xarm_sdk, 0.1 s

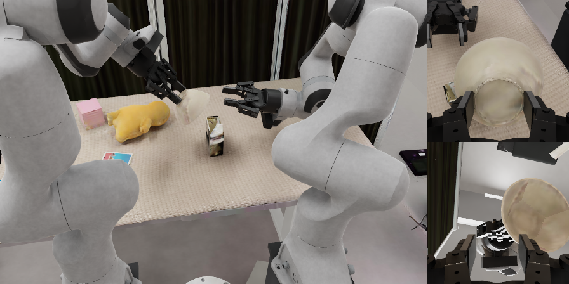R 469 -141 193, 6 97 21, -98 10 -18, 40. L 434 15 246, -22 -68 -70, -94 33 -2, 45. Camera -478 72 870, 74 -13 -66, -17 -99 0
right.set_servo_cartesian([468.5, -141.1, 192.8, -40.5, 73.7, 44.6])
right.set_gripper_position(399)
left.set_servo_cartesian([433.8, 15.2, 245.7, -178.5, -45.3, -110.3])
left.set_gripper_position(448)

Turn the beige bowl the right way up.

right.set_servo_cartesian([467.4, -124.7, 192.1, -42.2, 72.1, 42.4])
right.set_gripper_position(398)
left.set_servo_cartesian([436.1, 11.0, 250.1, -179.5, -47.0, -110.5])
left.set_gripper_position(352)
